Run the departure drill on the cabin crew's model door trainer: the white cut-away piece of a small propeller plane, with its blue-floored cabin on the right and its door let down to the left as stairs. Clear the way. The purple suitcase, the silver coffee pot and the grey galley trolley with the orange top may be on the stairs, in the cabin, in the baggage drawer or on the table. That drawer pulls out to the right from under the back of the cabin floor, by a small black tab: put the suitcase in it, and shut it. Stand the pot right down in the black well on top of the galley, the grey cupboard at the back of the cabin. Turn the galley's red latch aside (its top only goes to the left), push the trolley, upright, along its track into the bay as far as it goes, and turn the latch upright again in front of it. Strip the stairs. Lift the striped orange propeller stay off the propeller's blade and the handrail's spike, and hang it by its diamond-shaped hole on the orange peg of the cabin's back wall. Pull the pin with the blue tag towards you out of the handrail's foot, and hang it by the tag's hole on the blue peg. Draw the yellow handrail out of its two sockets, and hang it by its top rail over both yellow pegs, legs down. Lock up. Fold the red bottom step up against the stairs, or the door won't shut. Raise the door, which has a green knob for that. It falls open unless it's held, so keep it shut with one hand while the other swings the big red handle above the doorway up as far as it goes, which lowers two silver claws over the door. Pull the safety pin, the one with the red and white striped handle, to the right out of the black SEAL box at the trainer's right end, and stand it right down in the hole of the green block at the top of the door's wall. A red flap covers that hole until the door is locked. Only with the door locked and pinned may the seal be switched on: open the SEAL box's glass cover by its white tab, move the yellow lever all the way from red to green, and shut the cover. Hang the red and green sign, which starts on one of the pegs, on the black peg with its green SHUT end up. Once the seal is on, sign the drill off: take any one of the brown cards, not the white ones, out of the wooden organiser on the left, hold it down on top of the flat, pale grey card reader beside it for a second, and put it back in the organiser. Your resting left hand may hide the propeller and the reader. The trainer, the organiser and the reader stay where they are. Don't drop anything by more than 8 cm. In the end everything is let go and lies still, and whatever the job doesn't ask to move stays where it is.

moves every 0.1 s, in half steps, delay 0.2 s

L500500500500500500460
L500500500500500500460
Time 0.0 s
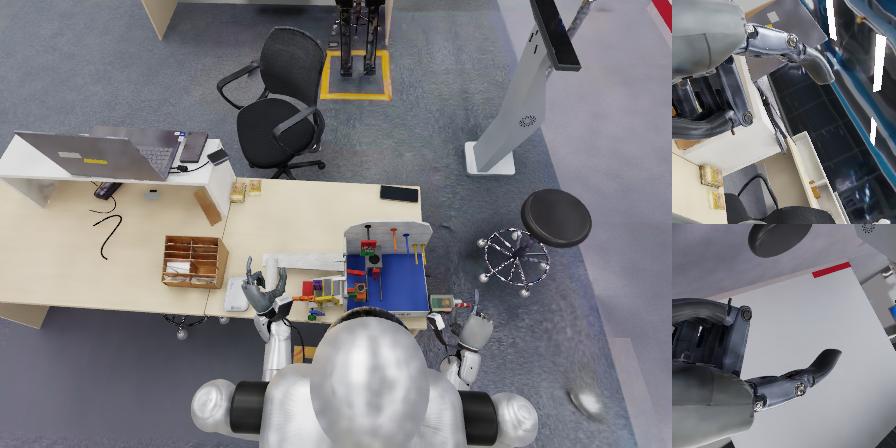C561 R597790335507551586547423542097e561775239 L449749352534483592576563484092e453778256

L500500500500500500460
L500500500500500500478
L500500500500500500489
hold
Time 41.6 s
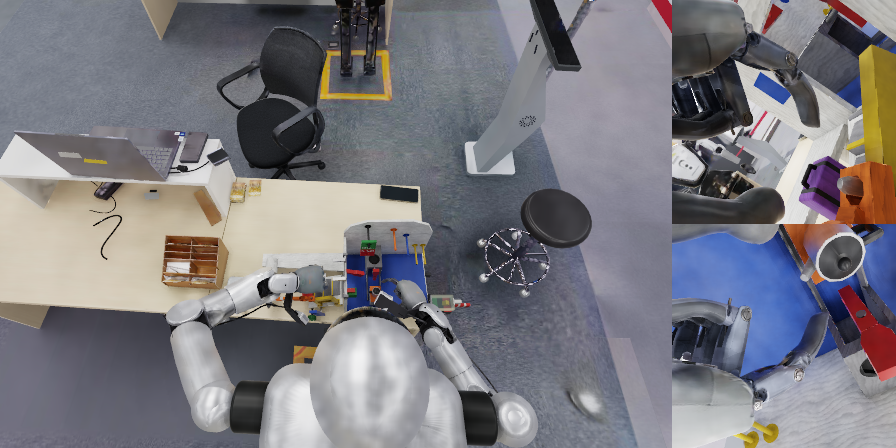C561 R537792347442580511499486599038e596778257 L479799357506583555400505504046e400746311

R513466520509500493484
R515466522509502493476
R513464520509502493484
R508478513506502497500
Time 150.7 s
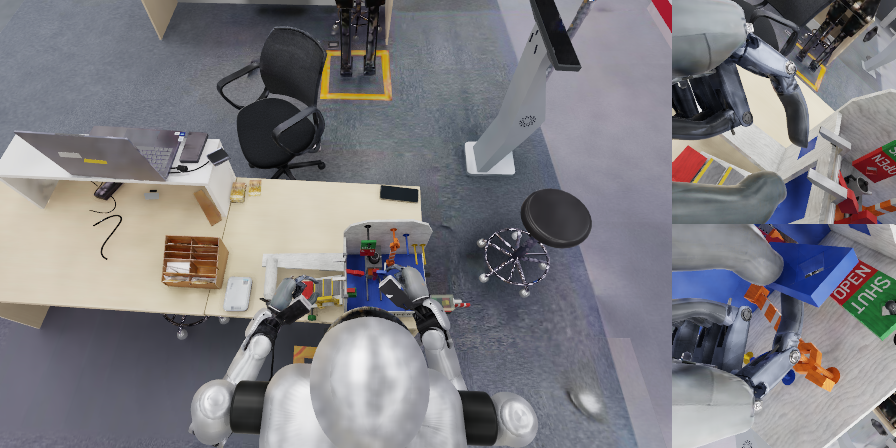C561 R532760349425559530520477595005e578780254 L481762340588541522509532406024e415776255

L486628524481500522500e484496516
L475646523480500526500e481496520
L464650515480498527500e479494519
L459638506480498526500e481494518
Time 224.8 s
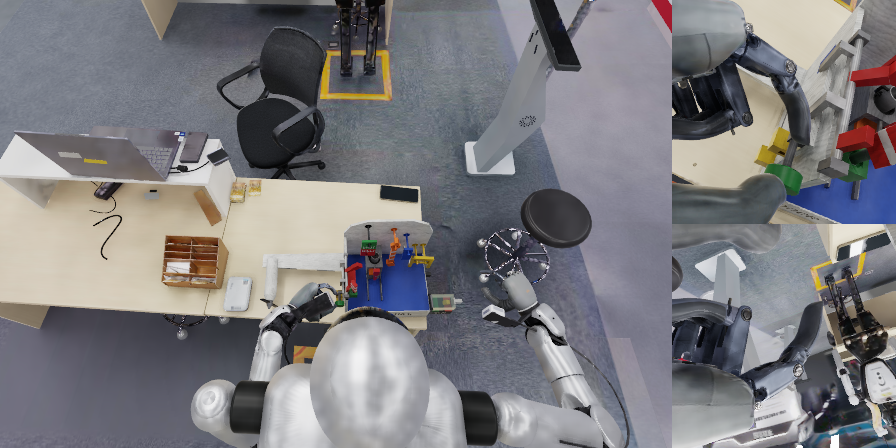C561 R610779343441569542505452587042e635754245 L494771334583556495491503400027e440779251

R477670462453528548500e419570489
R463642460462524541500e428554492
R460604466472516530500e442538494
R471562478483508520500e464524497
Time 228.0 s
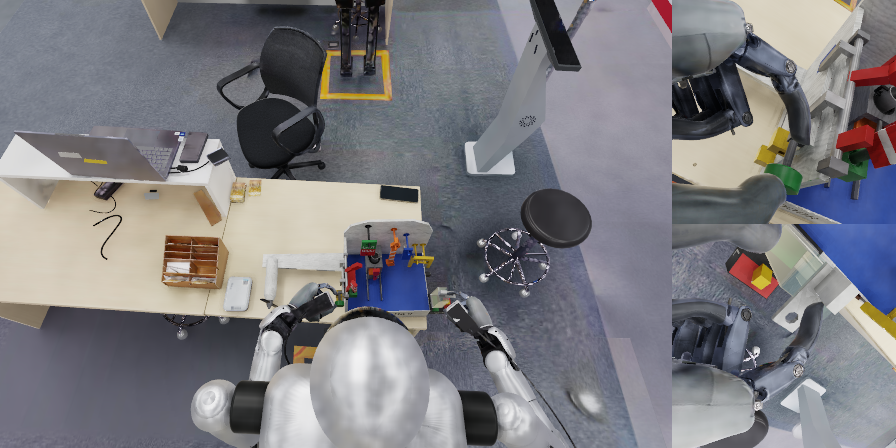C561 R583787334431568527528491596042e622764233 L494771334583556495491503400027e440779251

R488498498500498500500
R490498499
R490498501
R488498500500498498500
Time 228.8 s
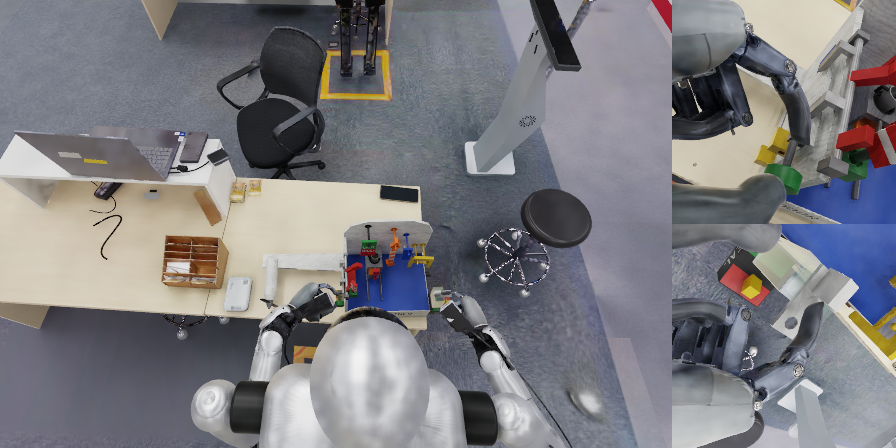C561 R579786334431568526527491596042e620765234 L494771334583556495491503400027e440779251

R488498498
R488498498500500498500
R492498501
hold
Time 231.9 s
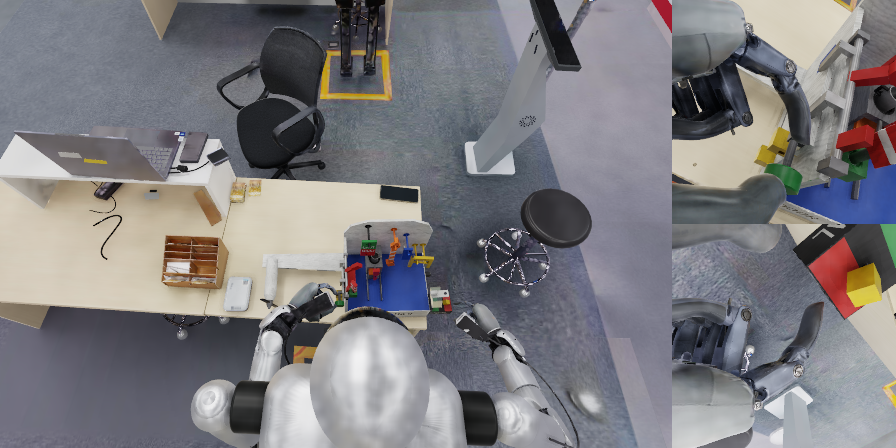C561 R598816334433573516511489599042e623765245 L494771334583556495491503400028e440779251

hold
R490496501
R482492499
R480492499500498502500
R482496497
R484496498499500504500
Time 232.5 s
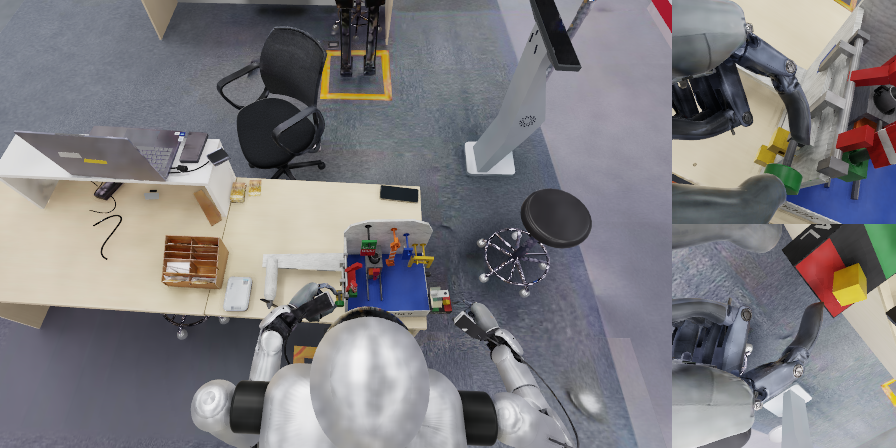C561 R595814334433572516511488599042e623766245 L494771334583556495491503400028e440779251

R484496498
R484496498497500504500
R484496498499498504500
R486496496
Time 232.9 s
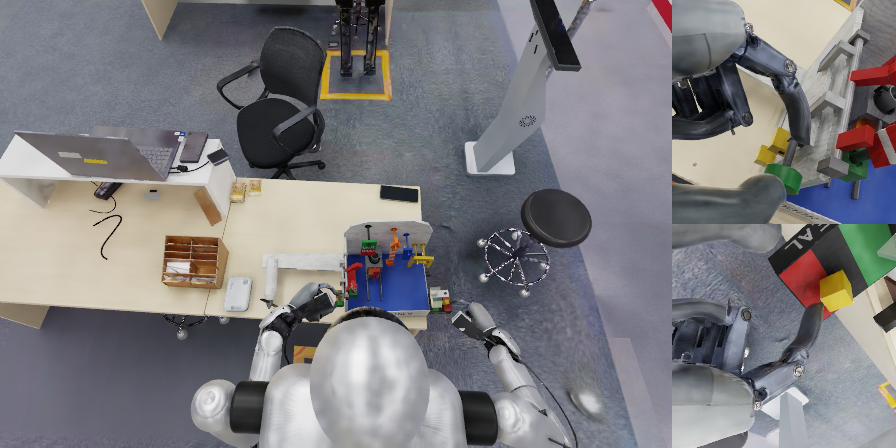C561 R593813334432571516511489599042e622766244 L494771334583556495491503400028e440779251

R486496496499498504500
R488498498
R488500498
R488500498497500504500
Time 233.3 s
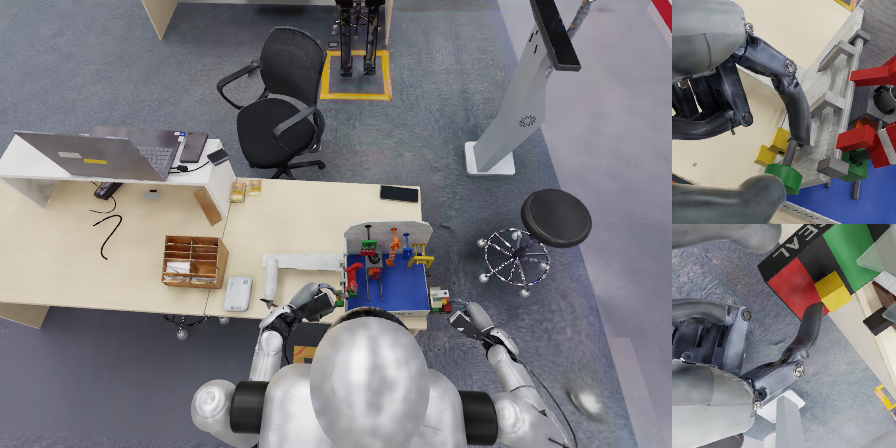C561 R591812334430570516511489599042e622766244 L494771334583556495491503400028e440779251

R488500498
R488500498499500504500
R486500498
R486500498499498504500e504498503
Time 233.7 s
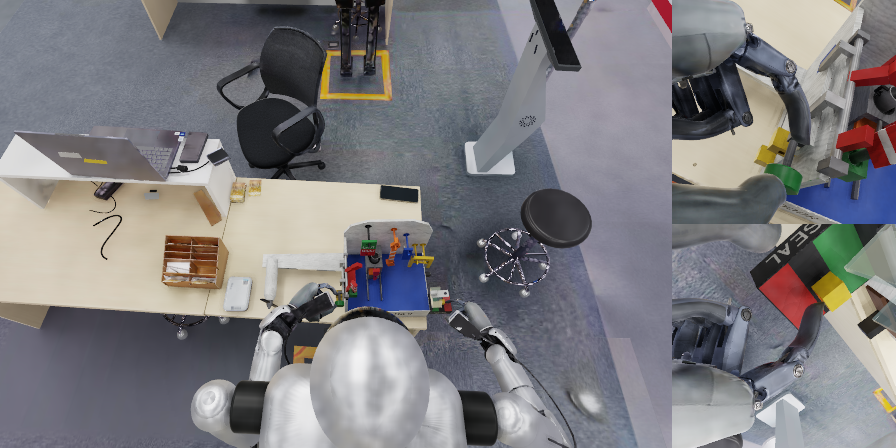C561 R590812334429569515511490599042e622766244 L494771334583556495491503400028e440779251

R486500496e504498503
R492498499500498502500
R494498501
R496500499
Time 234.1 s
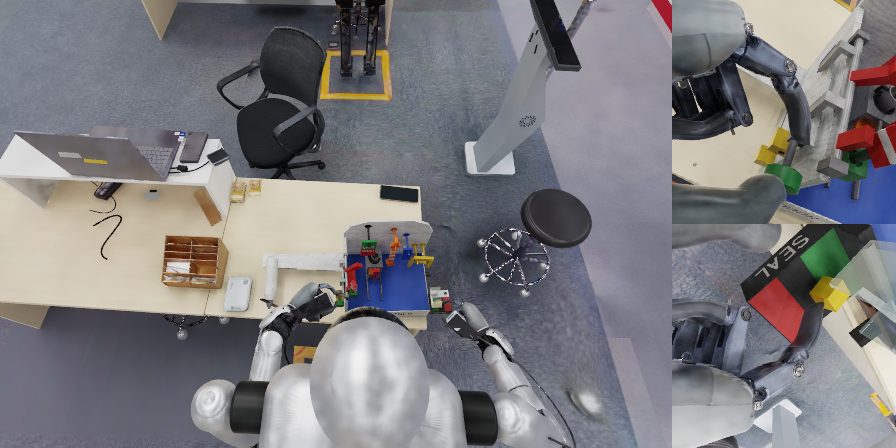C561 R587812334427567515511490599042e621767244 L494771334583556495491503400028e440779251

R496500499
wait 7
R496502499
R492502501
R492504501
R492504501
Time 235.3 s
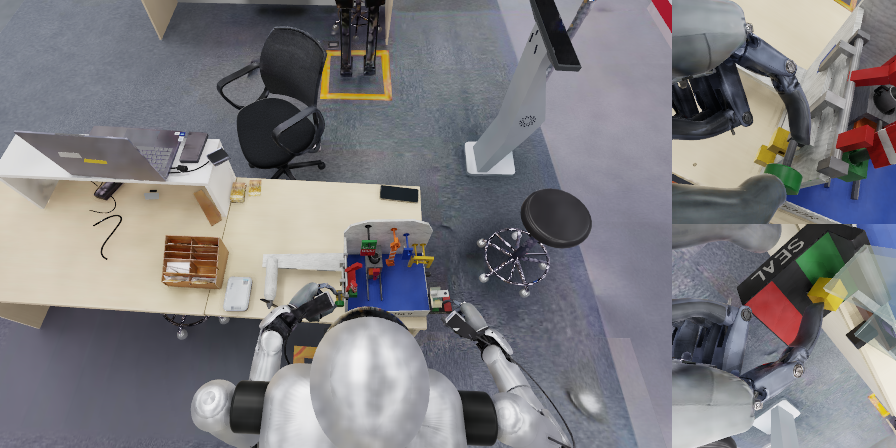C561 R586812334427567514510490599042e621767244 L494771334583556495491503400028e440779251

R490506501
R500500500
R500500500
R500500498
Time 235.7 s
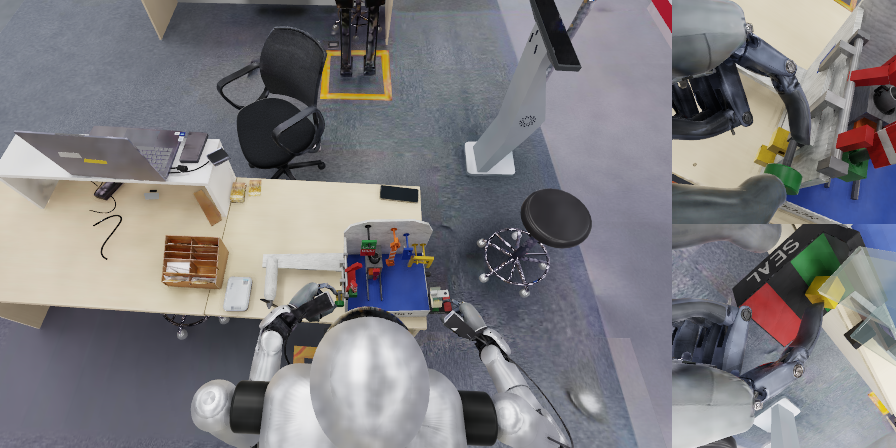C561 R586812334427567515511490599043e621767244 L494771334583556495491503400028e440779251

R502500498
hold
R510488497
R518476499
R511456467498514498500
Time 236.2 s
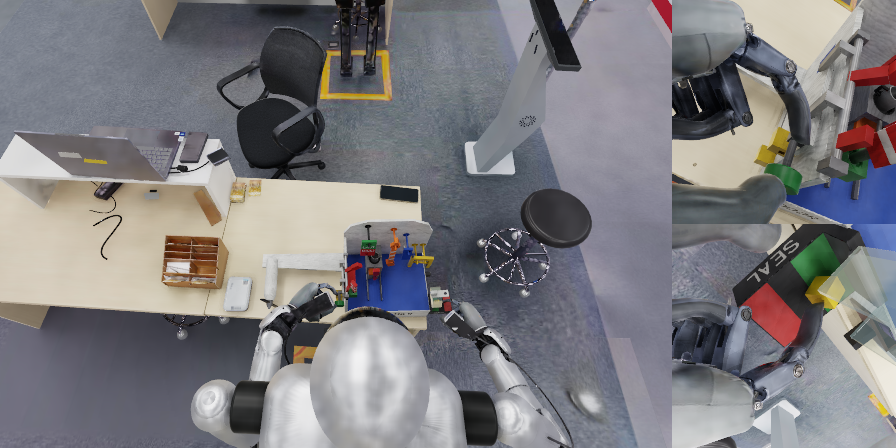C561 R586811334427566514510490599043e621766242 L494771334583556495491503400028e440779251

R495442433496526497500
R481442406492526501500
R481444404488526500500
R483442407490528501500
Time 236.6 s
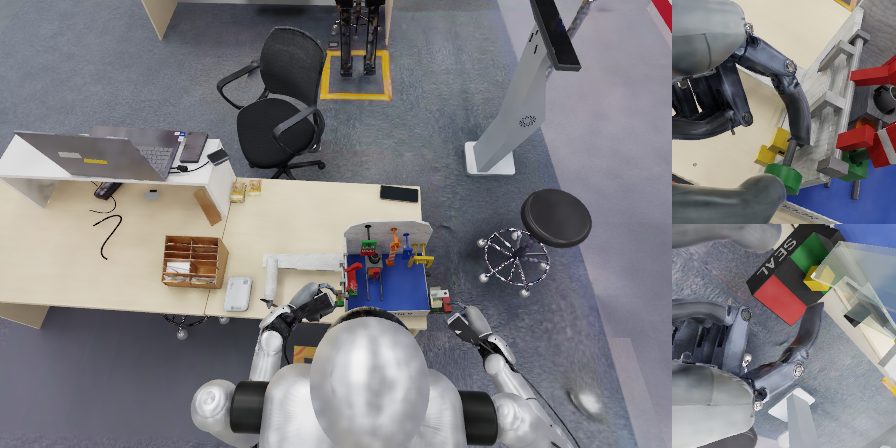C561 R585799326430567525525491596043e623760230 L494771334583556495491503400028e440779251

R481442406490528501500
R488470440492516501500
R495494475496504501500
R505504497
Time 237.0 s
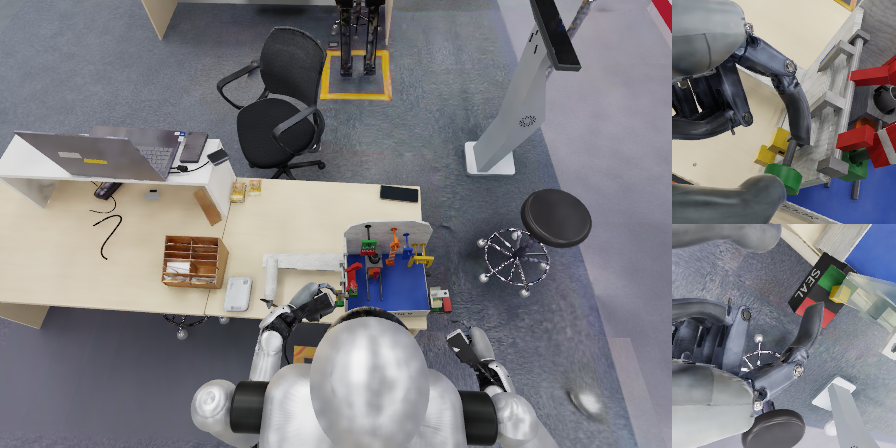C561 R582788310434568532540496591043e622752215 L494771334583556495491503400028e440779251

R504502499
R504502499
hold
hold
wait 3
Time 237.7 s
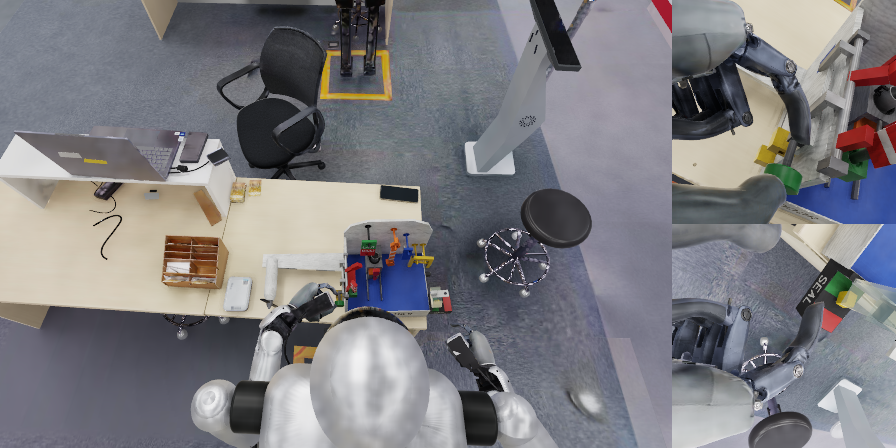C561 R582788310435569532541496591043e621752213 L494771334583556495491503400028e440779251

R496500501e498502502
R485500504501494496500e495508503
R469500506501486492500e491516509
R456500510502480488500e486524514
R447500515502476484500e481532520
R443500520503474480500e478538525
R442502522503474476500e473542531
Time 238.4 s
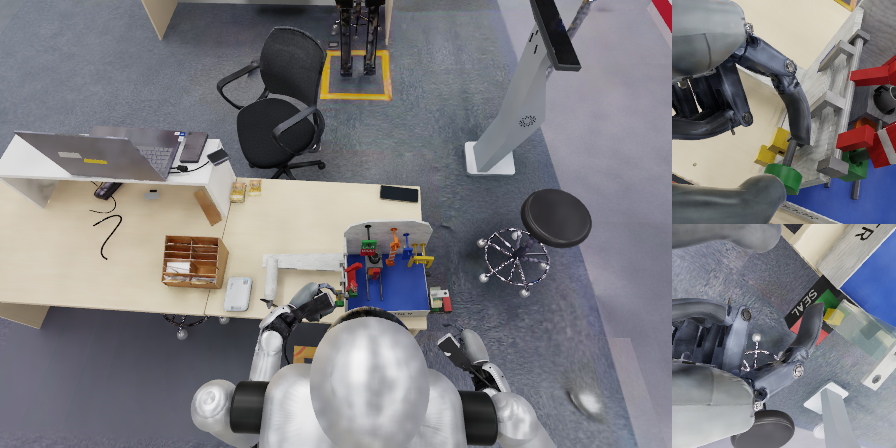C561 R573790311439576521524493597043e618756216 L494771334583556495491503400028e440779251

R446502527504474470500e471544536
R451504530505474464500e470546542
R460504537506478460500e469546548
R472502541506482458500e466544552
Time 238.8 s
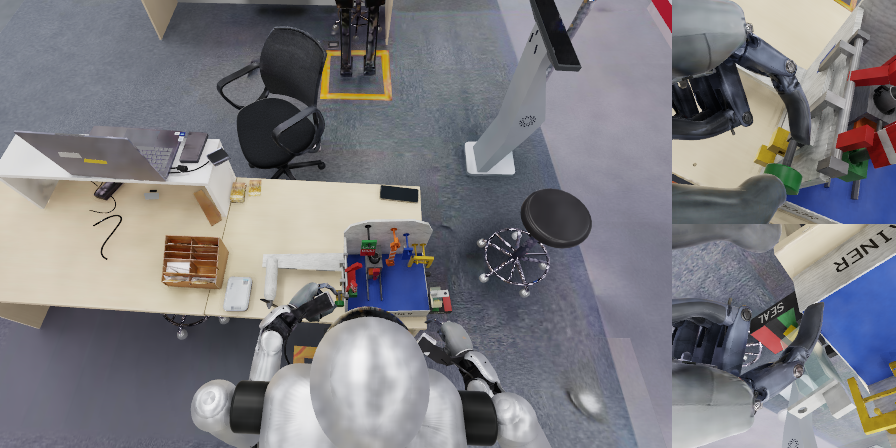C561 R564793314453588511505489599043e613763222 L494771334583556495491503400028e440779251

R483496546506486456500e466540556
R495492550506492456500e466538558
R503486551508498457500e467532560
R511480550508502459500e470528558
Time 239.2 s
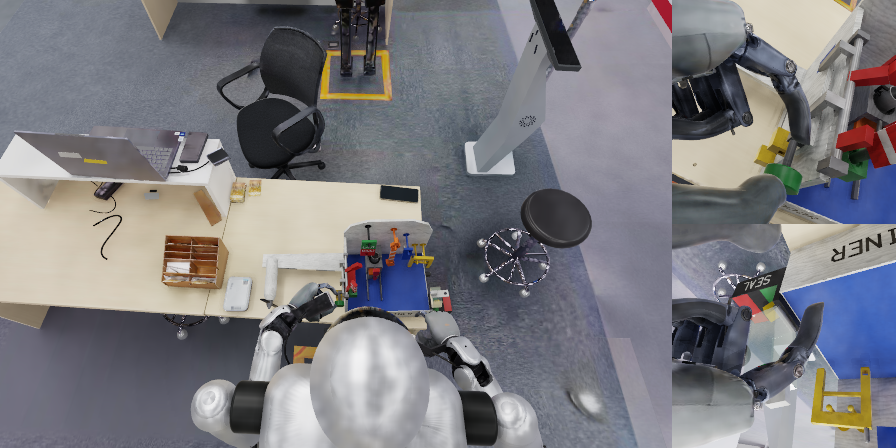C561 R561795322488599509489489599043e607771233 L494771334583556495491503400028e440779251

R518474547508504461500e470524556
R520470543507506465500e472520553
R519470537506508473500e475514547
R518472531505508478500e480510540
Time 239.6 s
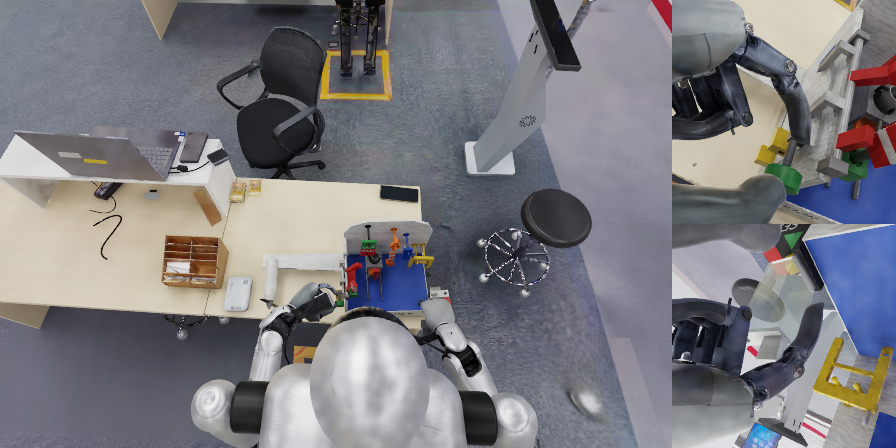C561 R565792329514598512489490599043e602775242 L494771334583556495491503400028e440779251

R513476524504508484500e486508530
R506482515503504490500e491504521
R501490508e495502509
R497494504
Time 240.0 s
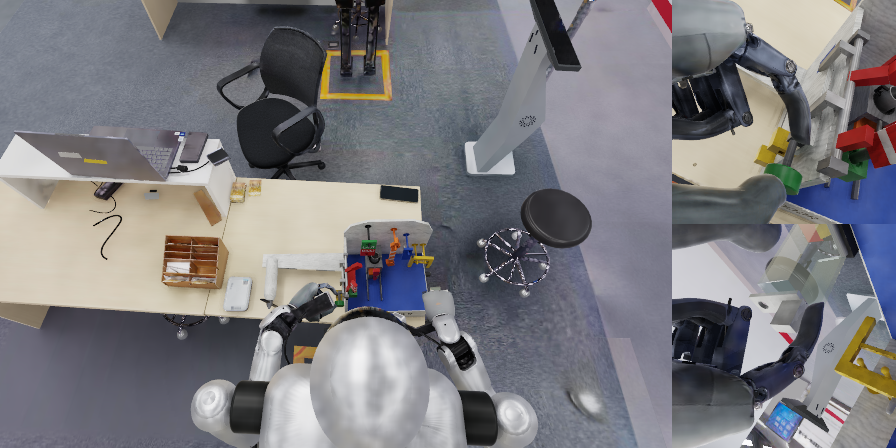C561 R568788334527596512493489599043e599777247 L494771334583556495491503400028e440779251

R498496502
hold
hold
hold
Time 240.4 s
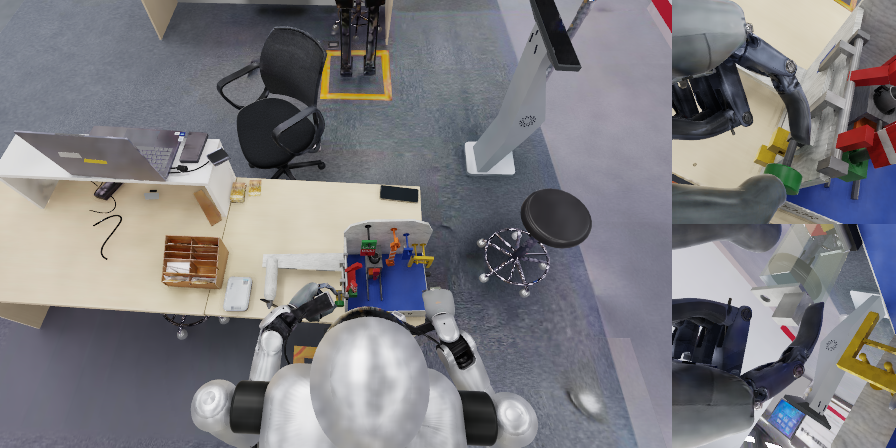C561 R568788334527595513492489599043e599777248 L494771334583556495491503400028e440779251

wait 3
R512498500
R524496499500500502500
R533496499
R531498498500500502500
R529498498
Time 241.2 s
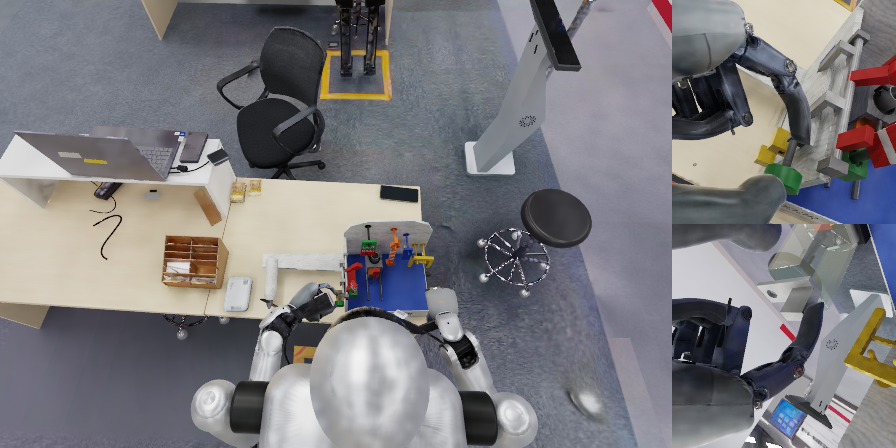C561 R571787334526596513492488599043e601777248 L494771334583556495491503400028e440779251

R531500498500502502500e533488495
R531502498e533488493
R536504499498500500500
R533504497498500502500
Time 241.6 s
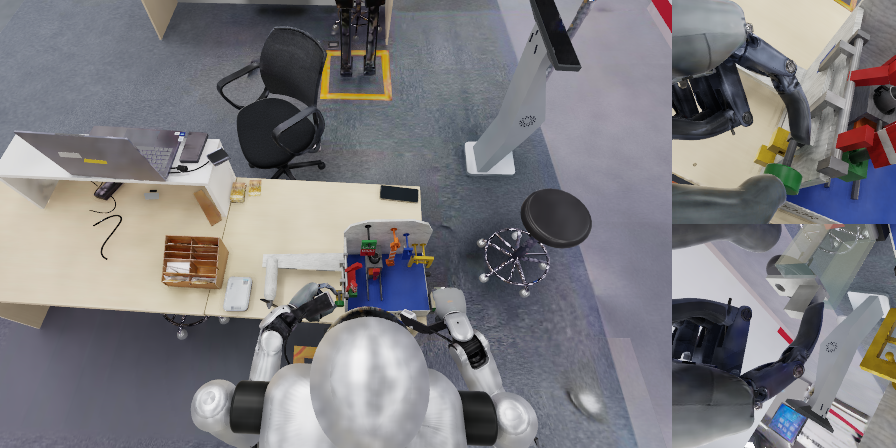C561 R577786334523596513493488599043e606775246 L494771334583556495491503400028e440779251

R531506496
R529510496498500502500
R531514498497500504500
R533516499
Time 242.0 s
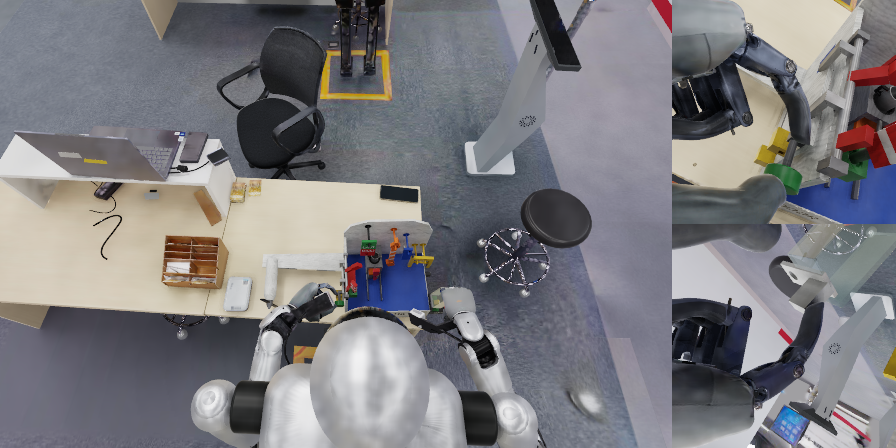C561 R582786334521597513493488599043e609773245 L494771334583556495491503400028e440779251

R531516496498502502500
R529514496497502504500
R527518496
R527522496500500502500
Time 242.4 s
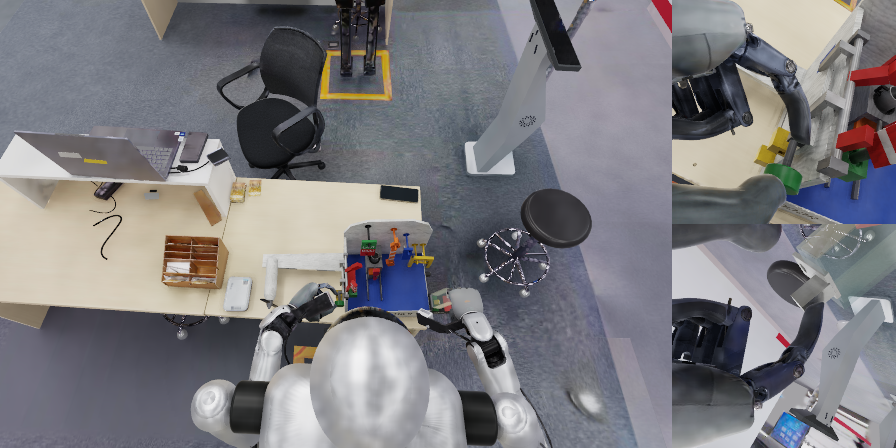C561 R588789334519597513495488599043e613771242 L494771334583556495491503400028e440779251

R527524496497500504500
R529524496
R525520497
R521522497500500502500
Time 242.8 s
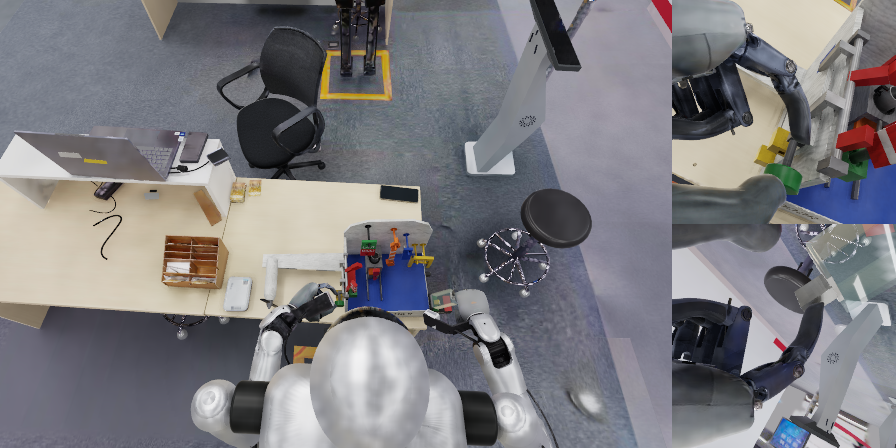C561 R593792334516598512495488599043e615770240 L494771334583556495491503400028e440779251

R519526497499500504500
R519528497
R517524496498502502500
R515520496
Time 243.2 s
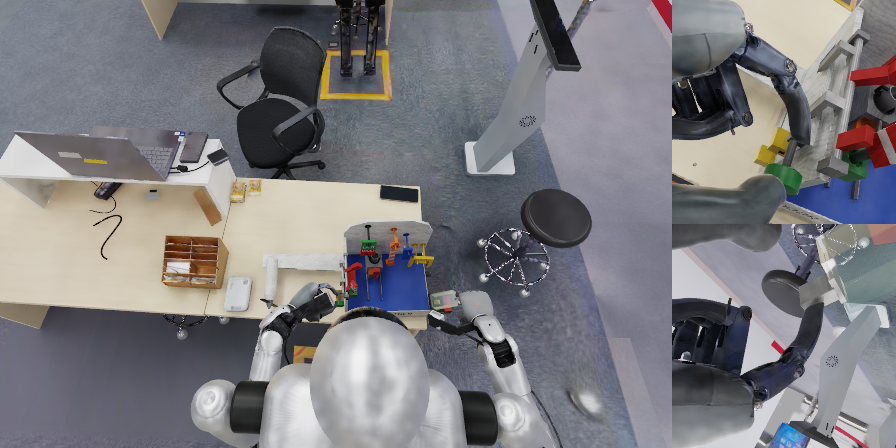C561 R596796334514598513495488599043e616769238 L494771334583556495491503400028e440779251

R513518496498500502500
R510514497
R508514497
R508516499500500502500
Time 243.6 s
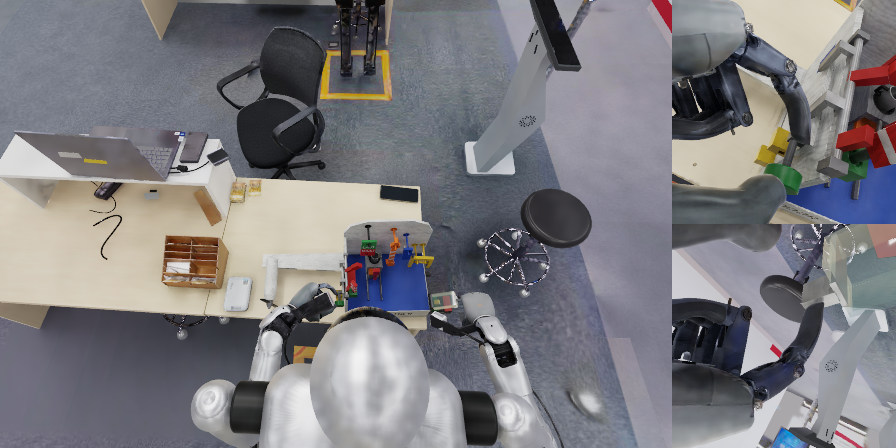C561 R598799334513598512495488599043e617768238 L494771334583556495491503400028e440779251

R506516497
R506514497
R505512497498502502500
R506512497
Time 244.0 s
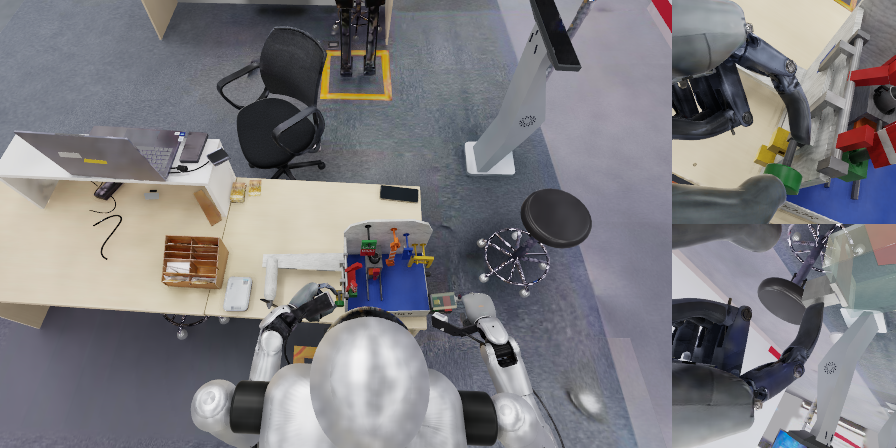C561 R598801334512598513495488599043e617768237 L494771334583556495491503400028e440779251

R504512499
R504514499
R504512499500500502500
R504512499
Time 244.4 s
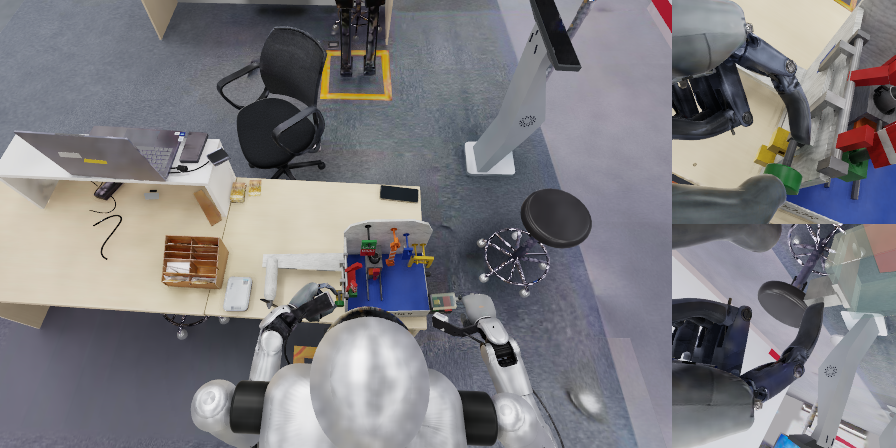C561 R599803334512599512496488599043e616768237 L494771334583556495491503400028e440779251

R505512497
R505512497
R505514497498500502500
R503512496
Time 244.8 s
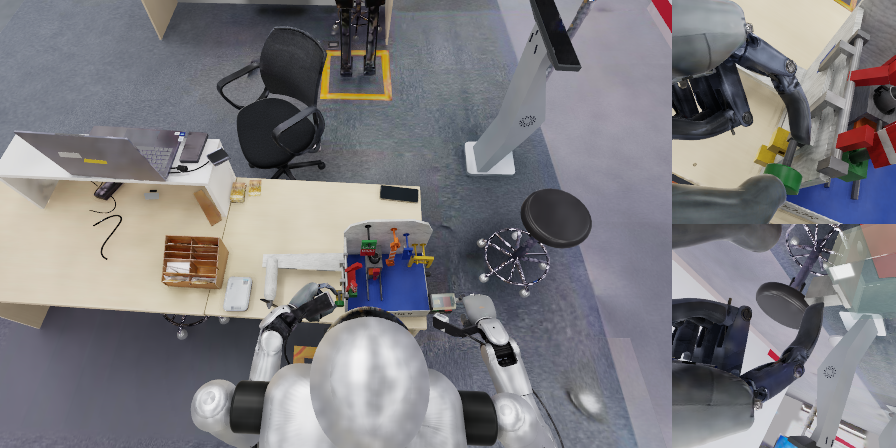C561 R600805334511599512496488599043e616768237 L494771334583556495491503400028e440779251

R502508498
R500504498
hold
hold
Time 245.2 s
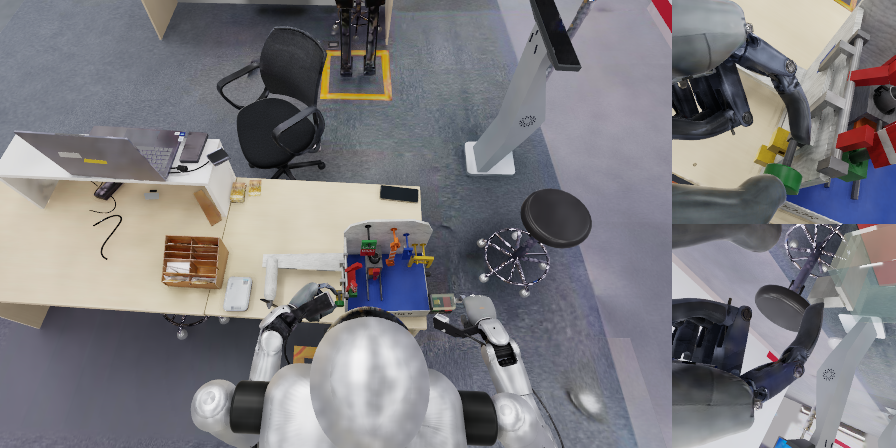C561 R600806334510599512496489599043e616768237 L494771334583556495491503400028e440779251

hold
R500506500
R500510500
R500506500
R502506500
R502508500
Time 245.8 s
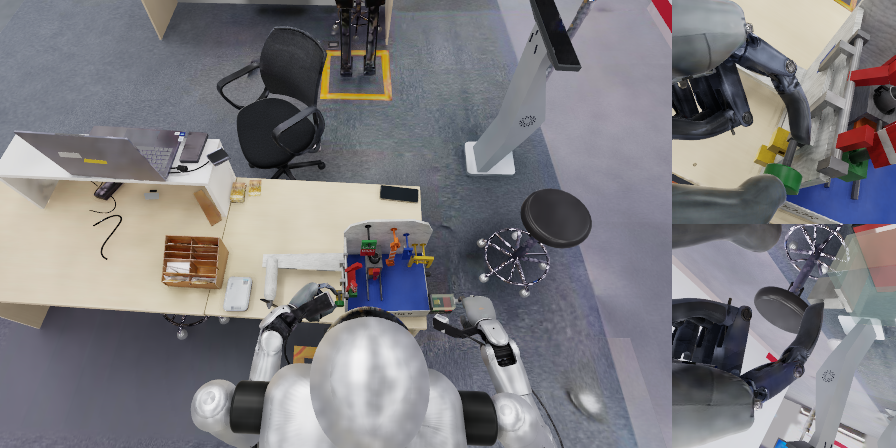C561 R600807334510599512496489599043e616768237 L494771334583556495491503400028e440779251

R500500500
hold
hold
hold
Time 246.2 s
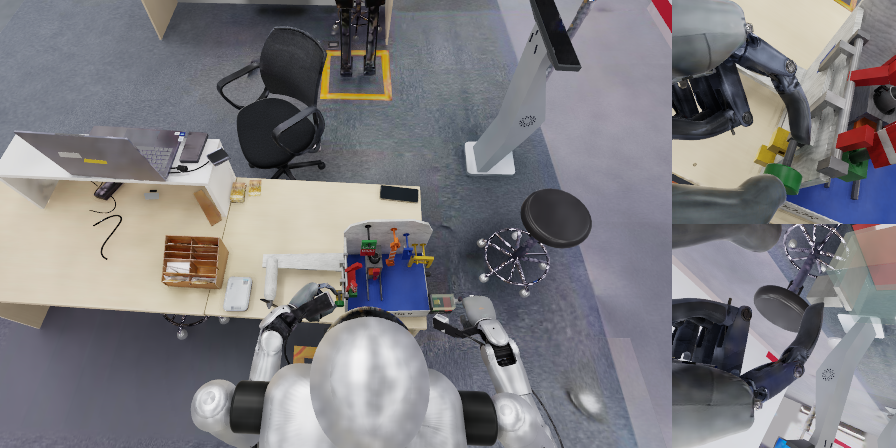C561 R600807334510599512496489599043e616768237 L494771334583556495491503400028e440779251

hold
R500484500
R500468500
R516450490
R528446476
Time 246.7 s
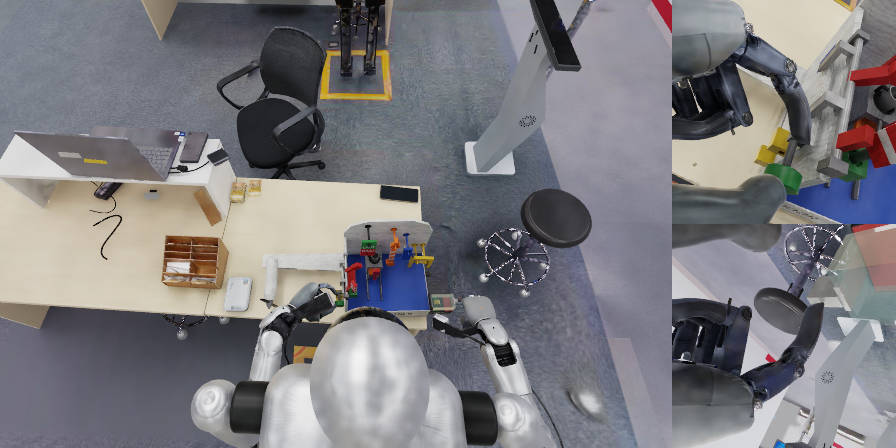C561 R600805334510599511496490599043e617767236 L494771334583556495491503400028e440779251

R533446468
R531448466
R519470478
R505494491
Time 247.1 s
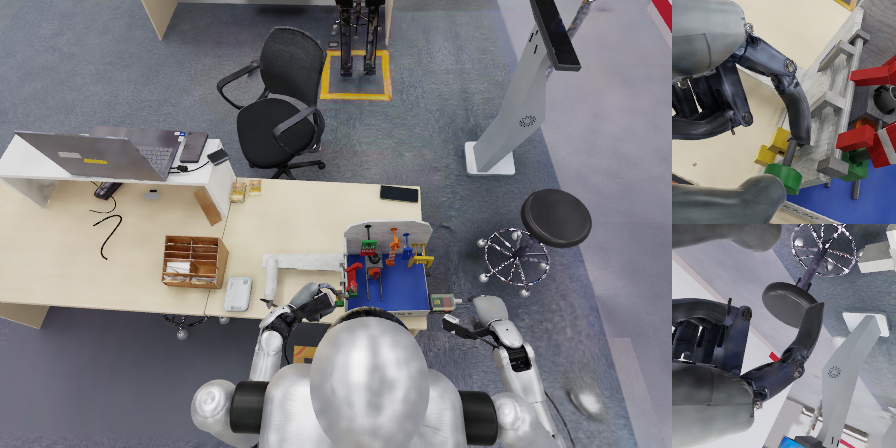C561 R606793329509599512497489599043e620764233 L494771334583556495491503400028e440779251

hold
hold
hold
L489506507502498500500e492500499
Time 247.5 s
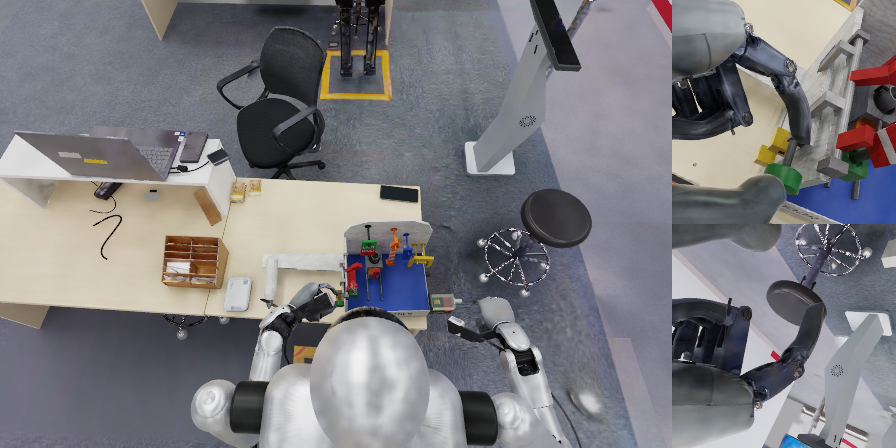C561 R607792328510599511496489599043e622763231 L494771334583556495491503400028e438779252

L459520520506492501500e468502500
L414538540510482503500e433500503
L371548559517476508500e404496505
L331542569528472514500e386486508
L298520571538470519500e375474511
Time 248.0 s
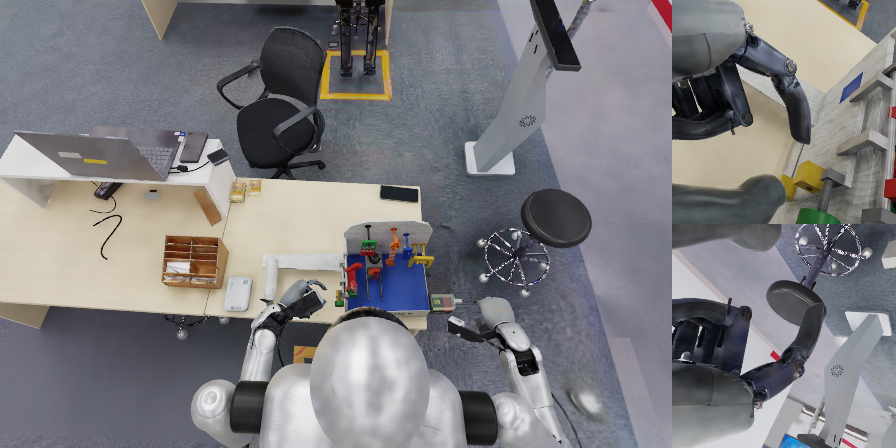C561 R607792328510599511496489599043e622762231 L479777342582556508502512401028e427778252

L281490566545470526500e371460514
L280460556550474533500e377450515
L300436543552480536500e391444517
L334424529548486535500e409444515
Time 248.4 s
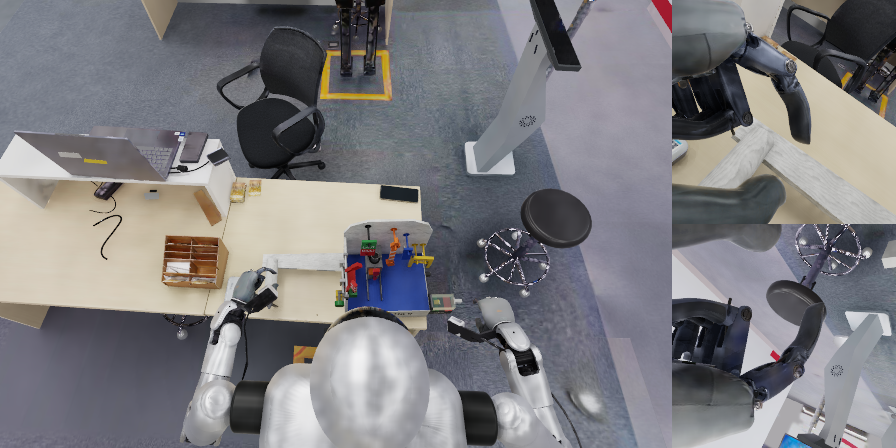C561 R607792328510599511496489599043e622762231 L431773357565559548517550415028e402770255

L380432518538492530500e434452513
L430456508524496519500e460470509
L471482504509498507500e483488504
L492496501
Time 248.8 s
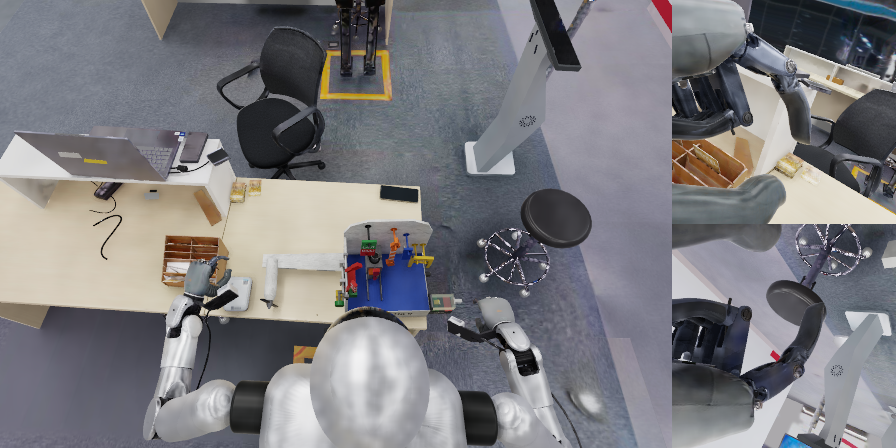C561 R607792328510599511496489599043e622762231 L411762360552556564511570429028e390763257

hold
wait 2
L491514505497496504500e498498502
L472552514492488515500e491492507
L445600520484478528500e484488512
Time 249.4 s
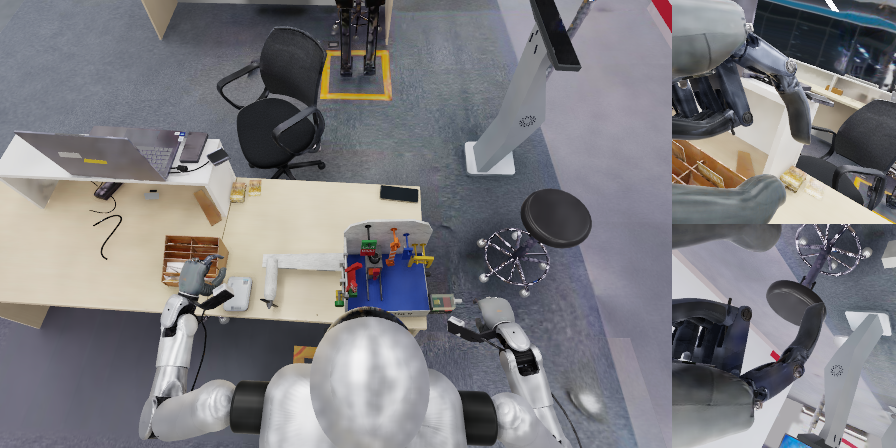C561 R607792328510599511496489599043e622762231 L409762360550557565511570430028e388762258

L419632515480472540500e481482518
L403642501481472550500e479480519
L395632483480478554500e477478519
L397608471482484554500e479478517
